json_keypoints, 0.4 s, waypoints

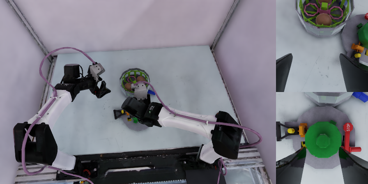R 260 -12 135, 71 10 -69, 13 -99 -2, 55. L 391 158 173, 46 -73 -50, -85 -53 -1, 83. Camera -91 5 923, 49 -2 -87, -7 -100 -1
{"right": {"points": [174.4, -24.6, 217.9, 255.4, 24.9, 135.6, 264.8, -49.2, 134.1]}, "left": {"points": [336.1, 246.5, 232.4, 347.6, 131.2, 172.2, 435.3, 185.5, 173.2]}}

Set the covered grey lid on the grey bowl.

{"right": {"points": [178.8, -24.6, 208.5, 259.1, 23.7, 124.7, 268.2, -50.4, 124.0]}, "left": {"points": [336.1, 246.5, 232.4, 347.5, 131.1, 172.2, 435.4, 185.5, 173.2]}}
